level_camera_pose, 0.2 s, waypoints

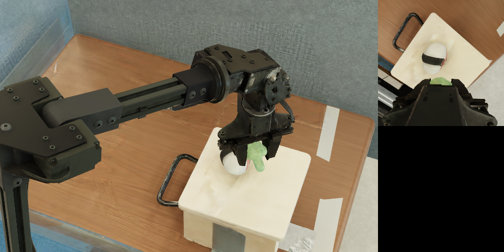R 86 636 501, 0 100 -1, 95 1 30, 30. Camera 800, 0 76 65, 100 0 0
R521659375500600499595501530030

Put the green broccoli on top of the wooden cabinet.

R523661372500600499596500528022
